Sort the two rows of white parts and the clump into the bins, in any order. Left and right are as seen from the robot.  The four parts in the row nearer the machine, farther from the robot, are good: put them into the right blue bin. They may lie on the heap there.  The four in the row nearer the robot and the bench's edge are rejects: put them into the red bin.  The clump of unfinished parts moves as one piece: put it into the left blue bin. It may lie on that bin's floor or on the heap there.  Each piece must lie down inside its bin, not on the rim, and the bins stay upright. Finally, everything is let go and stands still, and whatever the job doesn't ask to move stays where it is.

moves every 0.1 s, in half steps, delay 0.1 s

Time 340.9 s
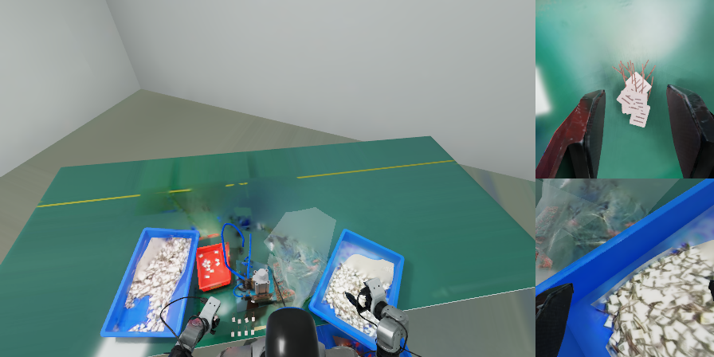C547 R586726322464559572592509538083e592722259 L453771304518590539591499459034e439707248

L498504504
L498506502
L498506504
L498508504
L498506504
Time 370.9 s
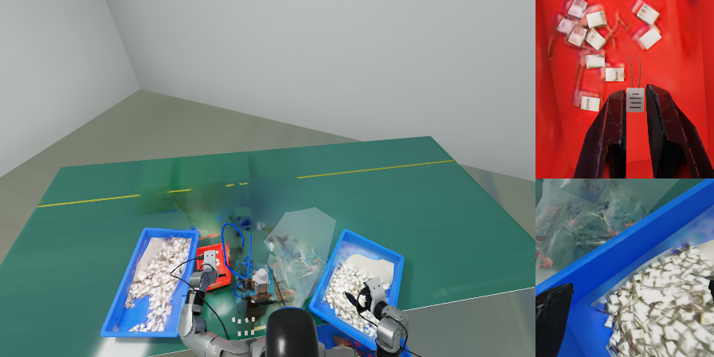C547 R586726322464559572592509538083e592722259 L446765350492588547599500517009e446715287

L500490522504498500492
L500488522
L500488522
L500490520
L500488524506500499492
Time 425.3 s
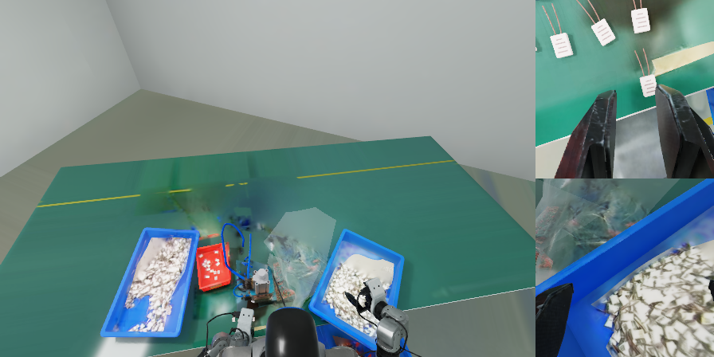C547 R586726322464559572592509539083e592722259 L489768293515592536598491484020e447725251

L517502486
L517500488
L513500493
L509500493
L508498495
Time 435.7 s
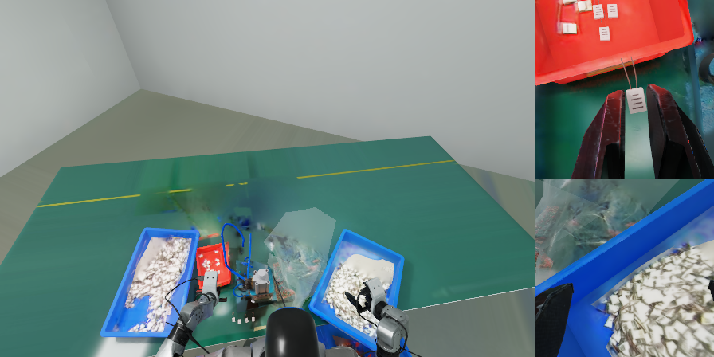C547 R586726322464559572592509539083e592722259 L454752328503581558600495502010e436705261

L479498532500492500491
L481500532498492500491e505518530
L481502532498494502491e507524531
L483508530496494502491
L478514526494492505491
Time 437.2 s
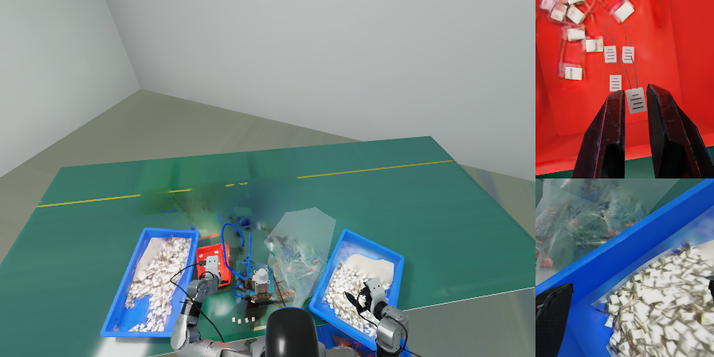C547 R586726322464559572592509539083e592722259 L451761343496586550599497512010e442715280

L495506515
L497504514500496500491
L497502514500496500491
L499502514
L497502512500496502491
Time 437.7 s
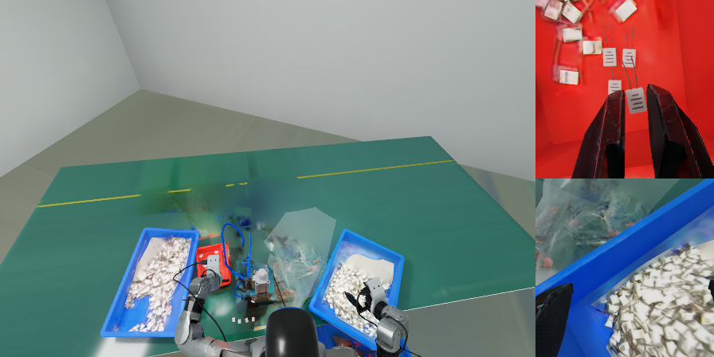C547 R586726322464559572592509539083e592722259 L451764345495588548599498514010e444716282

L497500512
L497496514
L495496513502498500491
L497496514
L499496512502498500491
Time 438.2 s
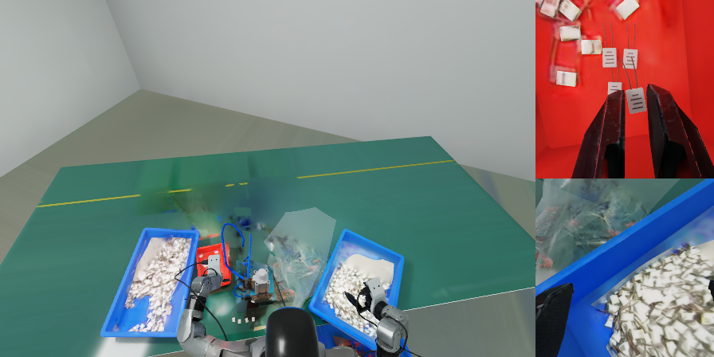C547 R586726322464559572592509539083e592722259 L451766345494589546599499515010e445717284

L499498512
L499496512502498500491
L497496512
L499498512502498500491
L499498514e511508511
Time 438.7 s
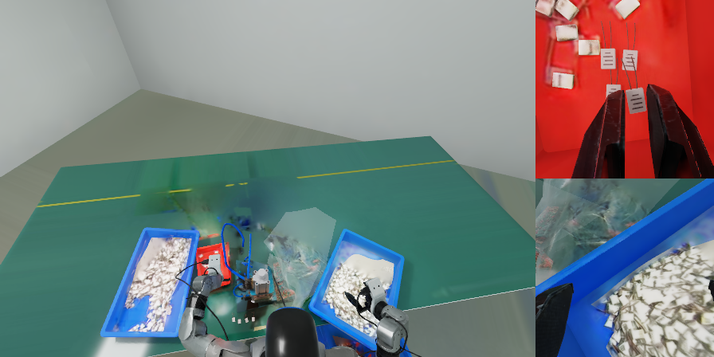C547 R586726322464559572592509539083e592722259 L451768346493589544599500515010e446718285

L499498514502496500491
L497492512
L493488513
L497486512
L499488510
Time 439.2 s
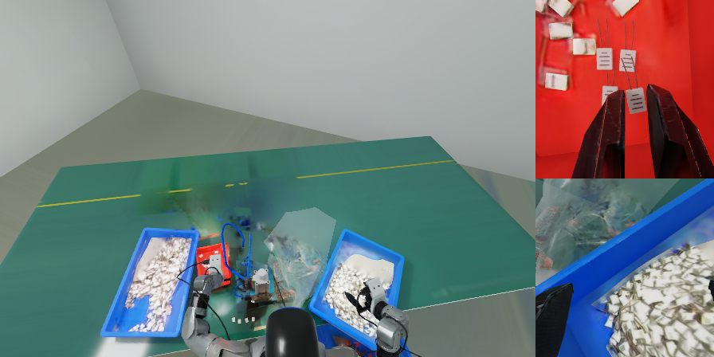C547 R586726322464559572592509539083e592722259 L452769346493590543599500517010e447719286

L499488510
L499488512
L501488510
L501488510
L501488510
L501488510
L499488510
L501490510
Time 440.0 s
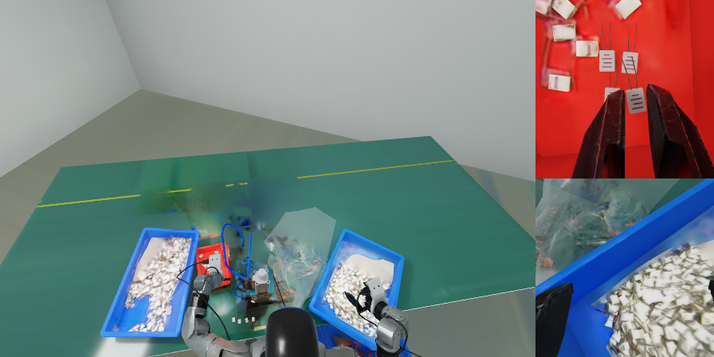C547 R586726322464559572592509539083e592722259 L451769346492590543599500517010e447719286

L501490510
L501490508
L501492508
L501492508
L501492508
L501492508
L501492508
L501492508
L501492508
L501494506
L498496502
hold
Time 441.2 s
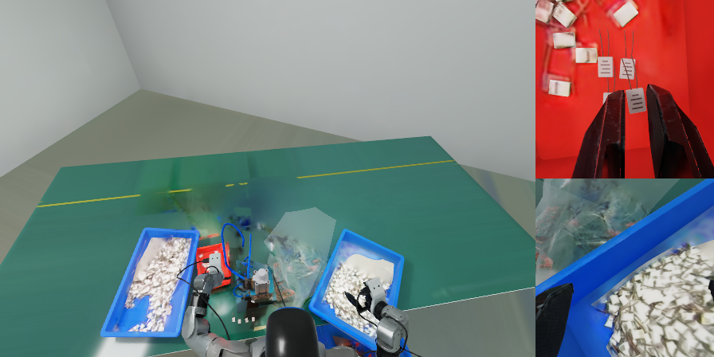C547 R586726322464559572592509539083e592722259 L451768347493589545599500517010e447719286

hold
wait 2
L500500500500500500514
L500500500500500500508
L500500500500500500505
hold
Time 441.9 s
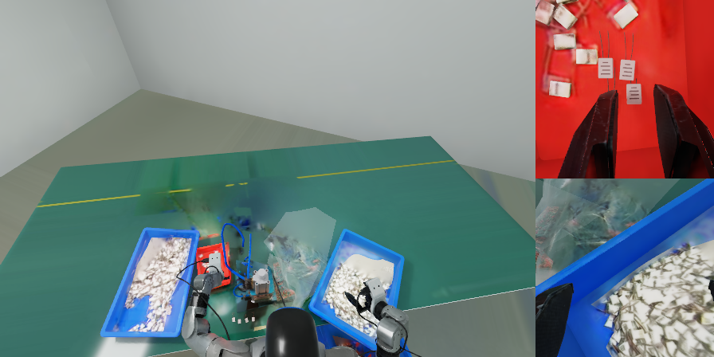C547 R586726322464559572592509539083e592722259 L451767348493589545599499517018e447719286

hold
hold
R508498497 L498488496502502500500
R516496496 L495478492506504499500
R522496494 L497470488508506499500
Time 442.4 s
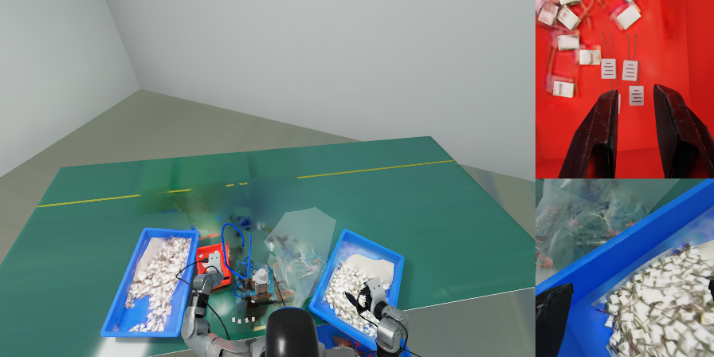C547 R586726322464559572592509539083e592721259 L451767347492589545599500517018e447718286

R524494496 L503468488510508499500
R524494494 L505466487510506497500
R524494496e512478481 L501466488510506499500
R524494494e512476479 L503468488510506497500
R522492496 L502470484510506499500
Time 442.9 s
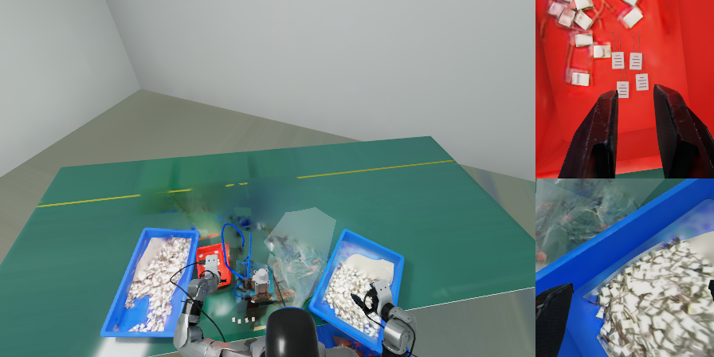C547 R591726320465560571592509538083e593719256 L449760344494586551599499513018e443716280

R522490498 L506470483510504497500
R524492496 L508470481512504497500
R524492494 L506472479512502499500
R524492494 L506474477510502499500e497508466
R524492494e509478485 L508474479510502499500e501514470
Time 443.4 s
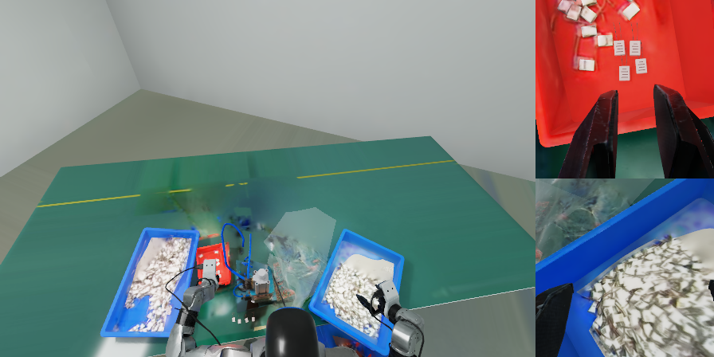C547 R596725319464560572592509539083e595716254 L450755339496583556599498510018e440715272

R525492494e508476483 L507480473508500501500
R522490496 L509486469506500501500
R522488498 L513490471
R524490496 L513492473
R525490494 L513494471504498500500
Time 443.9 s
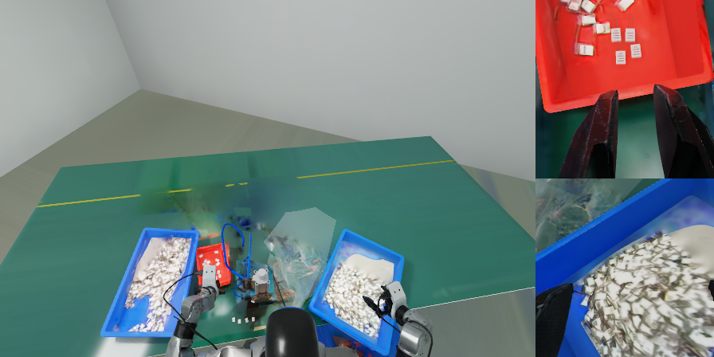C547 R601724318464560572592509538083e596712252 L451752333496580560600498509018e440717266

R525492494 L515498470
R525492494e507474487 L517502470
R527492493e507472487 L517504472
R524486496 L517508470498498500500
R524486498 L517510470
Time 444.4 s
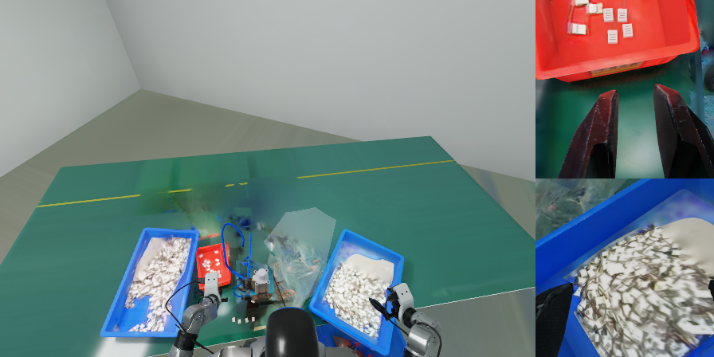C547 R606723316464561571592509538083e597708250 L455753327495579561599499510018e441719260

R524488496 L519512470496498498500
R516492496 L519514470494498499500
R510494497e503480492 L519516470494498499500
R506494497e503480488 L519520470492498499500
R502492502 L521524470492498499500
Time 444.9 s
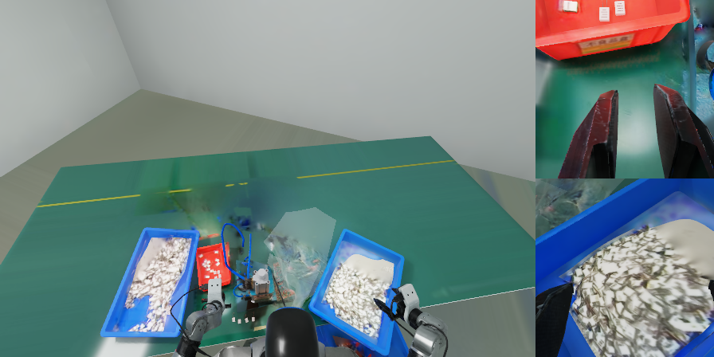C547 R609722315464560571592509538083e598706250 L458754322494580560599499511018e442720256

R500492504 L521524470490498499500
R500494502 L523526468490500499500
R500494502 L523526468490500499500
R500496502 L523526468490498497500
R500496500 L521526470490498499500
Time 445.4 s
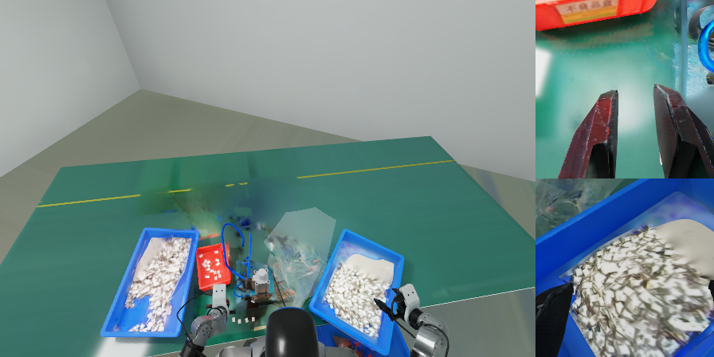C547 R609722316464560572592509538083e598704249 L462758317494582556599499512018e444722254

R500494500e501486494 L521526468488498499500
R500494500e501484492 L521526468488500499500e503500490
R500494502 L521526468490500499500e501498488
R500492504 L516520474492500499500
R502494502 L514516477492498499500
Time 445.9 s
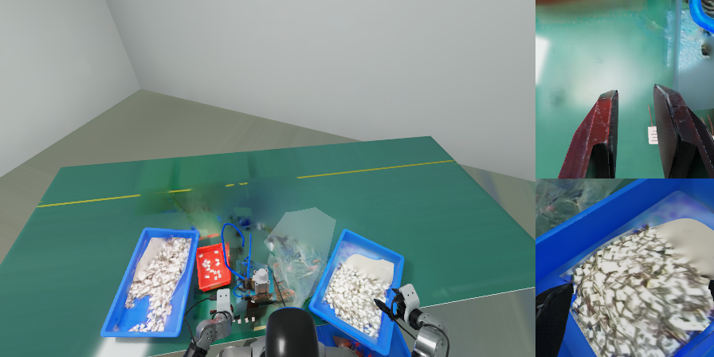C547 R609722316464560571592509539083e598703248 L466762312494585552599499513018e445724252

R502494502 L516518476492498499500
R502494502 L518518474492498499500
R502494500 L518518474492500499500
R502494500 L512516477492500499500
R502494502 L512516477492500499500
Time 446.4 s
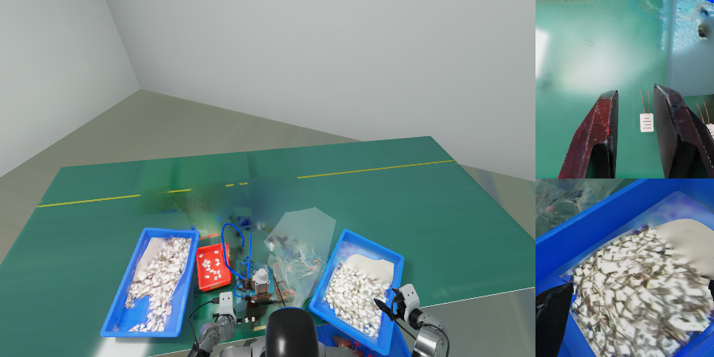C547 R609722316464560571592509539083e598703248 L468764310493587549599500514018e446725251

R502494502 L512514477494500499500
R502494502 L512514477494500499500
R502494502 L512512479494500499500
R502494502e501488494 L512512479494500499500
R502494502e501486494 L512512479494500499500
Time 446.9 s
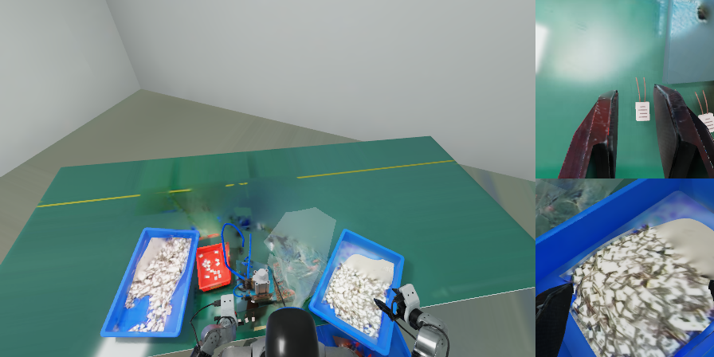C547 R609722316464560571592509539083e598703248 L470766307493588547599500515018e447726250

R500494502 L510512481494500499500
R500492502 L510510481494500499500
R502494500 L510510481494500499500
R502494500 L510510481494500499500
R502492502 L512510481494500499500
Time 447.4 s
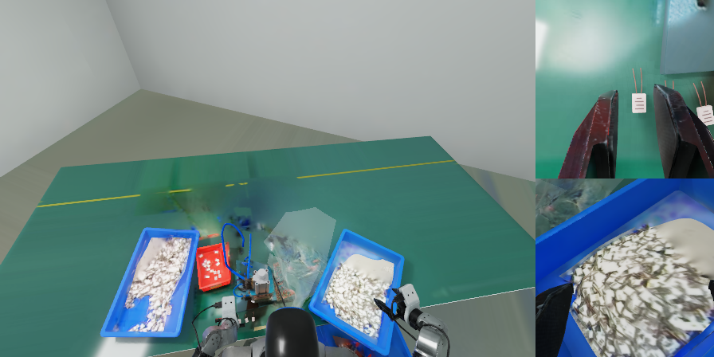C547 R609722316464560571592509539083e598701248 L471767306493589546599500515018e448726250

R502494502 L512512479494500499500
R502494502 L512512479494500499500e499494492
R502494502 L510510479e497494492
R502494500 L510510481
R502494500 L512508481494500497500
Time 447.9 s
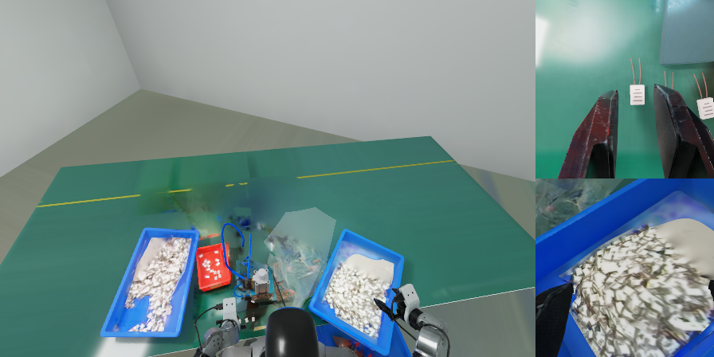C547 R609722316464560571592509539083e598701248 L471768304492589545599501516018e448726249

R502494500 L511508485
R502494502 L511506485
R502494502 L509506485
R502496500 L509506485
R502496500 L509506485
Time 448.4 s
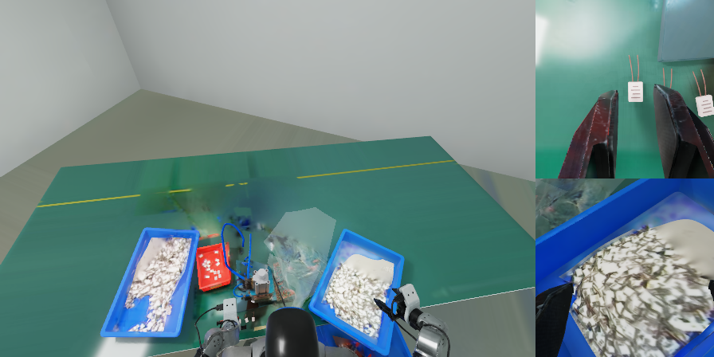C547 R609722316464560572592509539083e598701248 L472768304492589544599500516018e448726249

R502496500 L509506485
R502496500 L509506485
R502496500 L509506485
L507504489
L505504493
L504502498
hold
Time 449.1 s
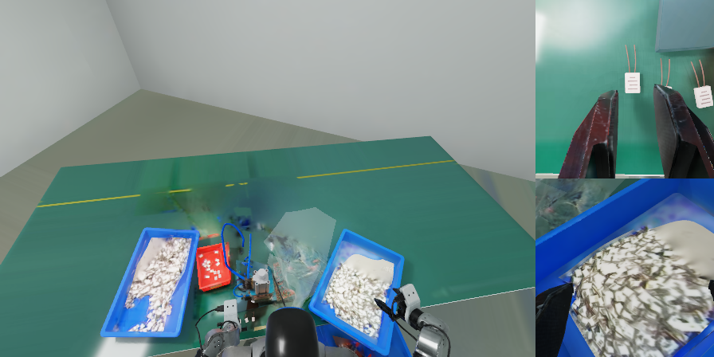C547 R609722316464559572592509538083e598701248 L473769302493590543599500516018e448726248

hold
hold
L500506500
L498508502
L496510504
L494512505
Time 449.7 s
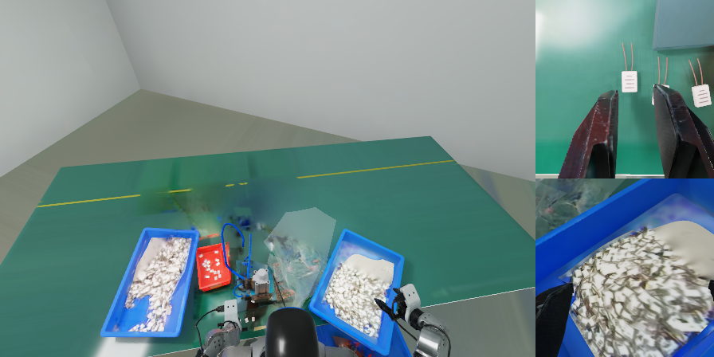C547 R609722316464559572592509538083e598701248 L473769302494590542599499516018e449726248

L494512505
L494510505
L496510504
L496510504
L496508502
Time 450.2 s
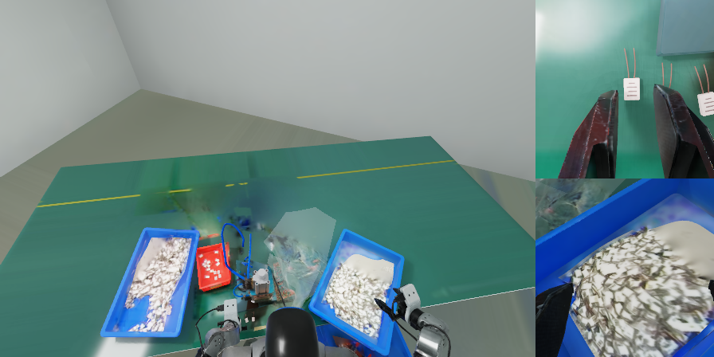C547 R609722316464559572592509538083e598701248 L473771303494590542599499516018e449727249

L496508502
L498510500
L496512500
L496512500
L496512498
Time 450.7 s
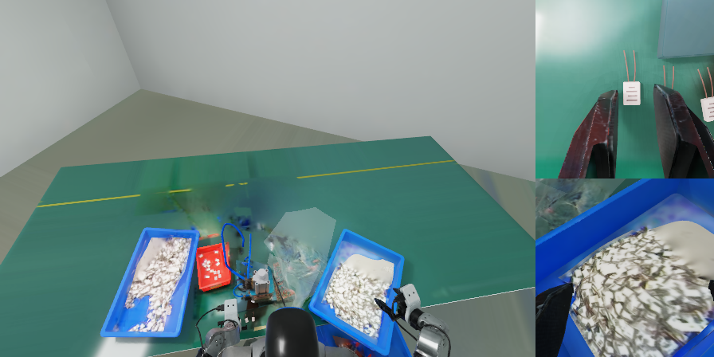C547 R609722316464559572592509538083e598701248 L473773304494590543599499516018e450728249

L498508498
L498506498
L498504498
L496502500
hold
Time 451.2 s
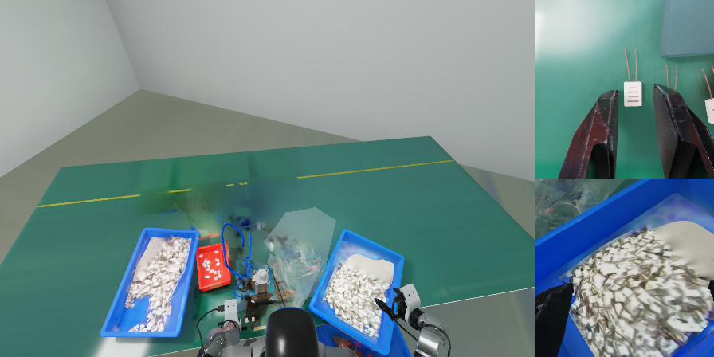C547 R609722316464559572592509538083e598701248 L473774304494590542599499516018e450728249

hold
hold
hold
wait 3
L498502498500500502482
L498502498500500502482
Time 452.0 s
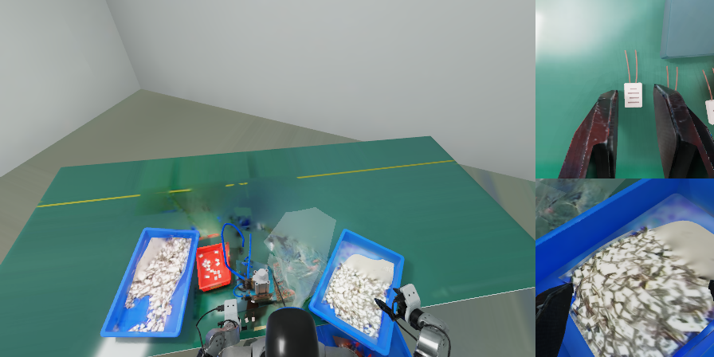C547 R609722316464559572592509538083e598701248 L472774304494590543599499516013e450728249

L500502498500500502492
L502502496500500500492
L502502496500500500492
L502502498
hold
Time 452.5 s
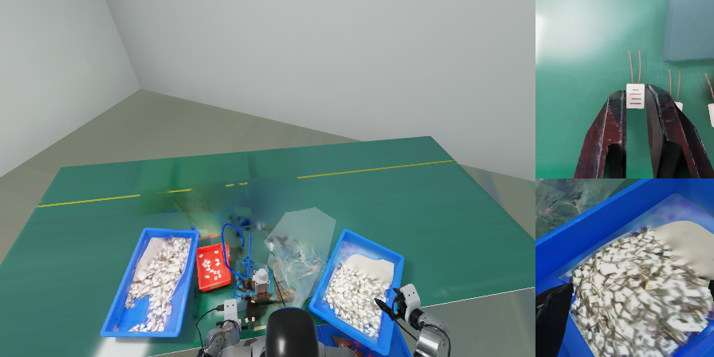C547 R609722316464559572592509538083e598701248 L472774304493590544599500516009e450728248

L504502496
L502502496
L504502496
L504502496
L502502496
L504500498
L504500498
L504502496
L503502494
L504502496
L504502496
L506490495512508501492
L509480493526516503492
L518470496535524505492
L525464508540530502492
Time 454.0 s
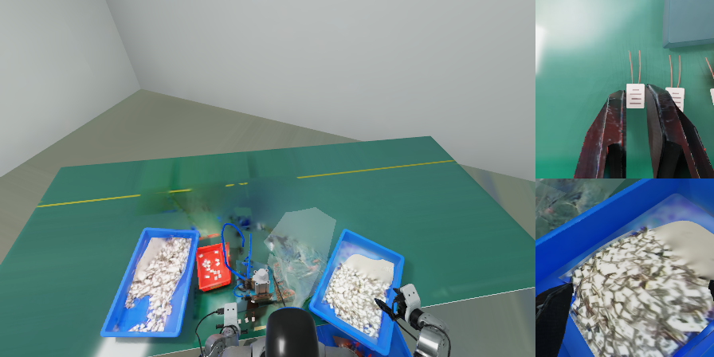C547 R609722316464559572592509538083e598701248 L472773302494587549599501511009e450725244

L533466511534534497492
L537472506528534495492
L543476506521534492492
L544482502517534490492e482472502
L544484502513534491492e479476512
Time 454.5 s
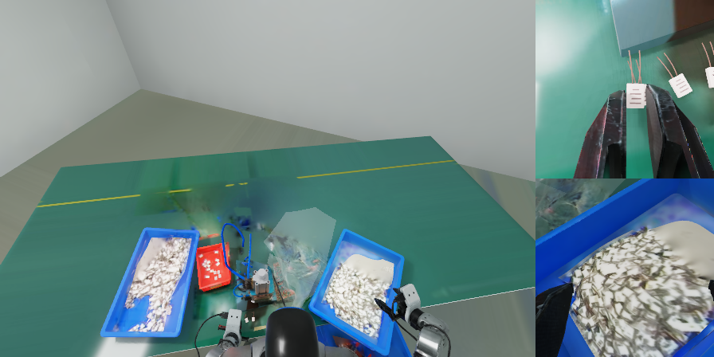C547 R609722316464559572592509538083e598701248 L478769302509575565599499487009e449718237

L542490498509532489492
L544494496503530490492
L542494496501530490492
L542496494499530492492
L541498492499530492492
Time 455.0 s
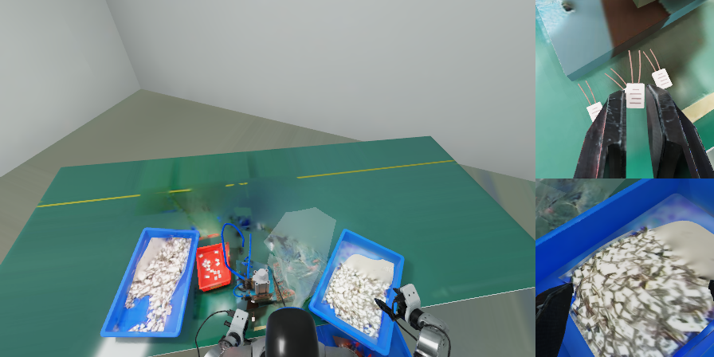C547 R609722316464559572592509538083e598701248 L486767302529571564593495463009e445715241

L541500490497530492492
L541500490495528492492
L541498490495528492492e487500535
L541496490495526492492e487500535
L541496488495526492492
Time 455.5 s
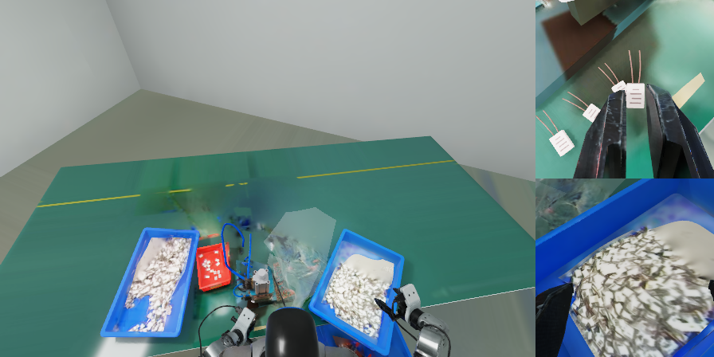C547 R609722316464559572592509538083e598701248 L493767302545571555582492444009e443716247

L543494488495524490492
L541496486493524493492
L541494488493524495492
L541492488495524494492
L543488486495522492492
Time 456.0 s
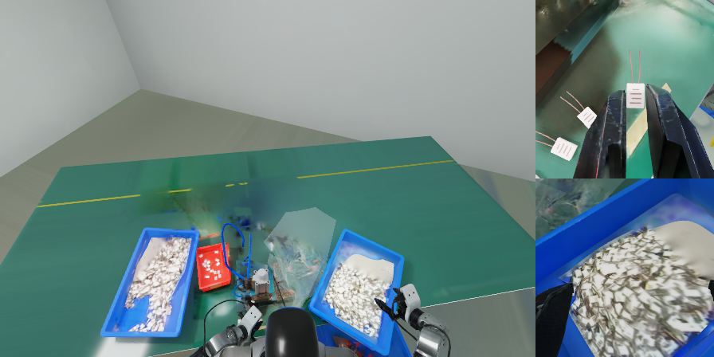C547 R609722316464559572592509538083e598701248 L501766302556570544570488430009e442718254

L541488486495522492492
L543486488495520492492
L543486488495520492492
L543484486495520492492e503510536
L539482486497518494492e503508536
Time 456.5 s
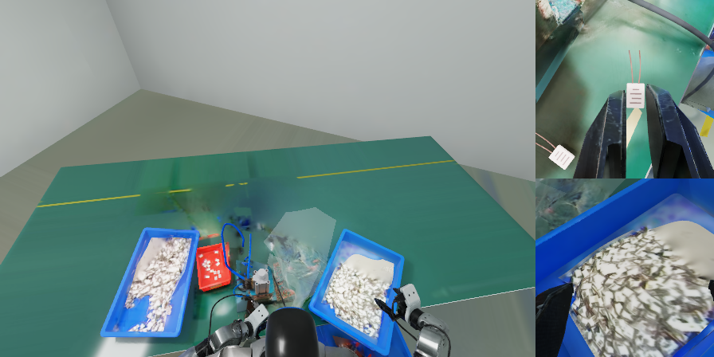C547 R609722316464559572592509538083e598701248 L508764301564569535559485420009e443722261

L539482486497516494492
L539482488497516494492
L537482490497516494492
L535482489497516494492
L535482489498514496492
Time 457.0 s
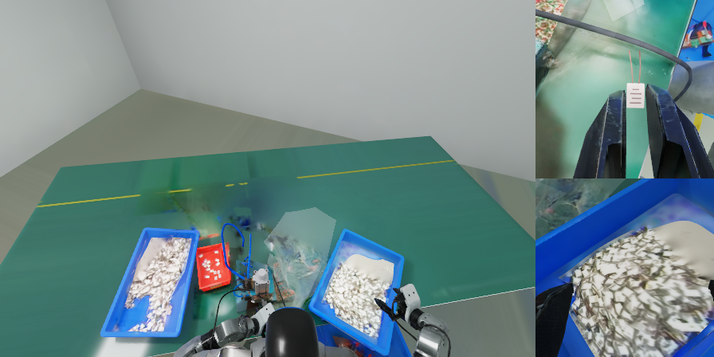C547 R609722316464559572592509538083e598701248 L515761301569568526549484414009e445724268

L535480491500514496492
L535480491500514496492
L533480493500512496492
L535480493500512496492
L533480493500512496492e518502540
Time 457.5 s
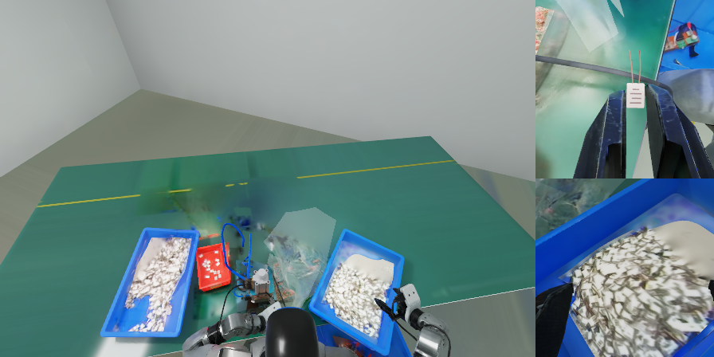C547 R609722316464559572592509538083e598701248 L522757300572566520540484410009e449728275

L532484495500510498492e518502540
L532484497500508498492
L534486495498508496492
L532486497500508498492
L534486499500508498492
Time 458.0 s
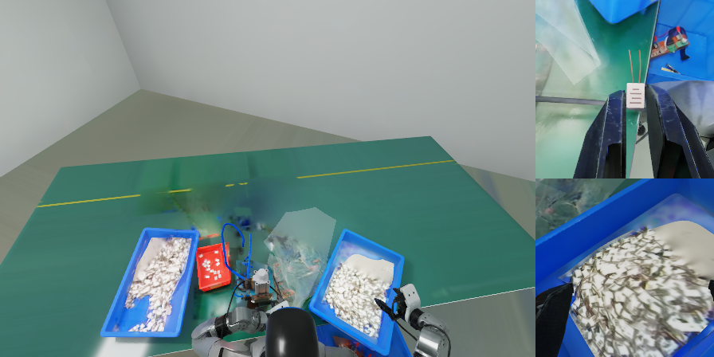C547 R609722316464559572592509538083e598701248 L529753300575565516534484407009e454729283

L532484501502508498492
L532488503502506500492
L532490503
L534490503502506500492
L533490505502506500492
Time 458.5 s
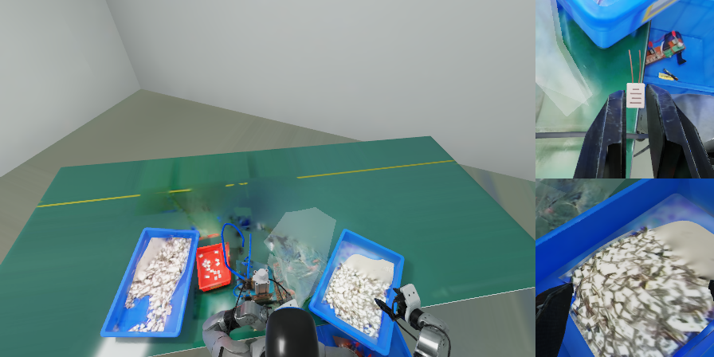C547 R609722316464559572592509538083e598701248 L536751301575564514530485406009e462731289

L535488505502506500492
L535488505
L533490505502504500492
L533492507504504500492
L533492509506502501492
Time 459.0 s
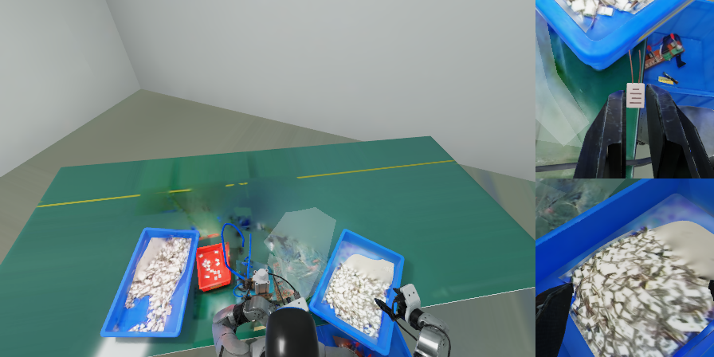C547 R609722316464559572592509538083e598701248 L543749302575564512527487405009e469731294

L535490511506502501492
L535490511
L535492509504502500492
L535492511506500499492
L536492515508500499492e528486519
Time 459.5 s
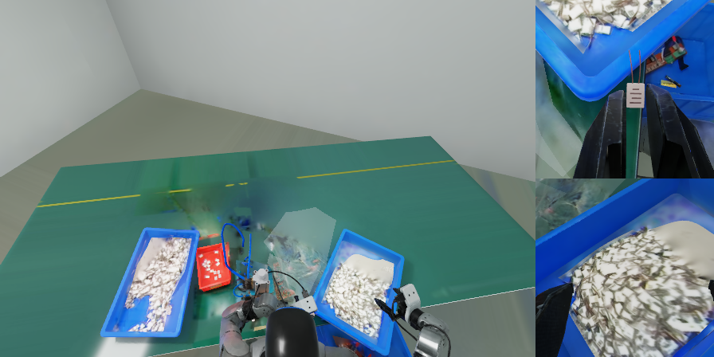C547 R609722316464559572592509538083e598701248 L550749304575565513526490404009e477730298

L536492517508498499492e530486519
L536492515506498499492
L538492514506498499492
L538490516506498499492
L538492516506500499492
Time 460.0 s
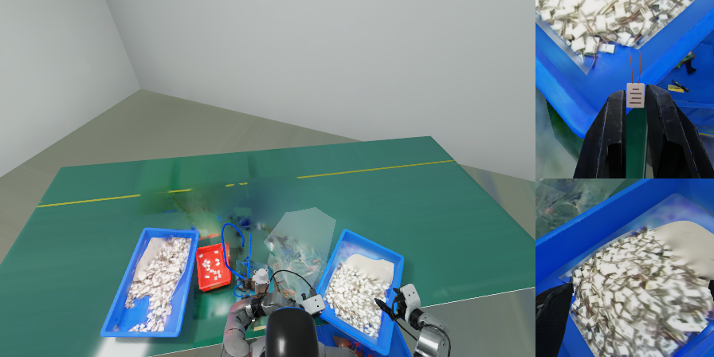C547 R609722316464559572592509538083e598701248 L556749307573566516527494404009e483728300

L536494517506500501492
L536494517506500499492
L536494517506500499492
L536494517508500499492
L538494516508502499492
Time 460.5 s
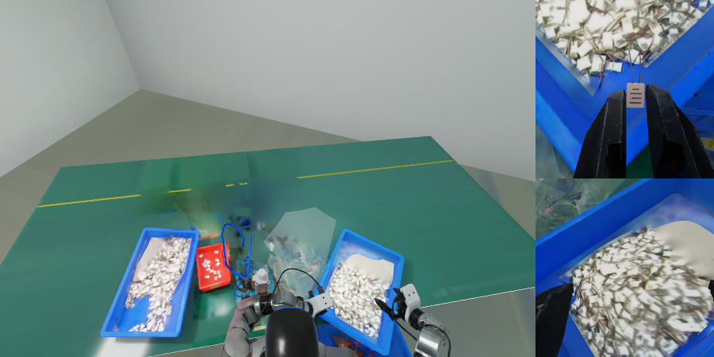C547 R609722316464559572592509538083e598701248 L563750310571567518527497404009e489726302

L536496517506504499492
L536498519506504499492
L536500519504504502492
L536502519506504501492
L534502519506504501492
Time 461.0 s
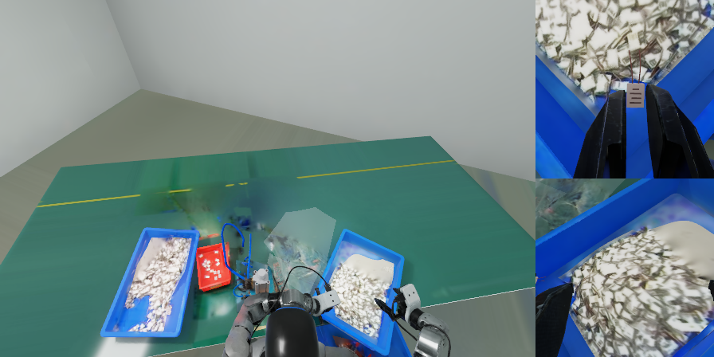C547 R609722316464559572592509538083e598701248 L569752313570569519525501403009e494722303

L534500519506504499492
L534500517504506500492
L528504519504506502492
L526504518504508502492
L524504516504508500492
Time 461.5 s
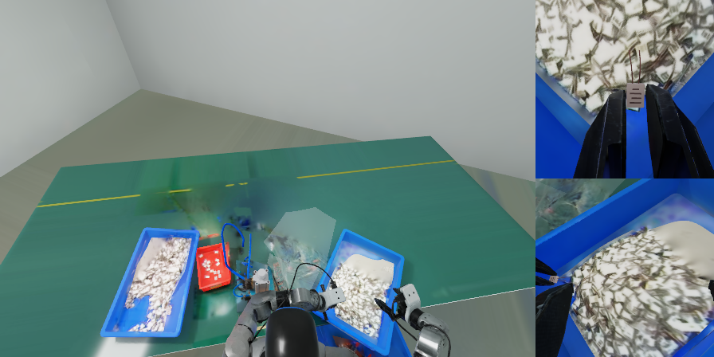C547 R609722316464559572592509538083e598701248 L574756317568571517522503402009e500719304

L523502514504506500492
L523500512504506500492
L521498512504506500492
L519496512504506500492
L519496510504506500492
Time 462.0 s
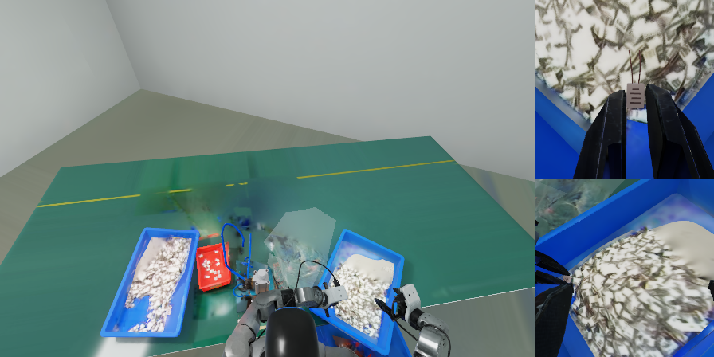C547 R609722316464559572592509538083e598701248 L577759319567573515518503402009e504716304

L517494506504504498492
L515494507504504498492
L515492505504506498492
L515494507504506500492
L515492505504506500492
